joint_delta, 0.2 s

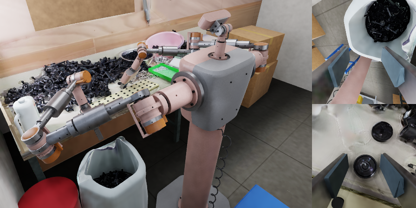R joints -9 108 12 -40 54 67 37, 636 95 16, 49 22 -85, 40 -92 0, 45. L joints -136 -27 143 -121 -94 105 -134, 288 461 19, -37 -11 -92, 91 -22 -34, 47. Camera -487 752 740, 63 -53 -56, -64 -77 0

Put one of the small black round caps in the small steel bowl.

R499499501500499500500495 L502500502499500500501499
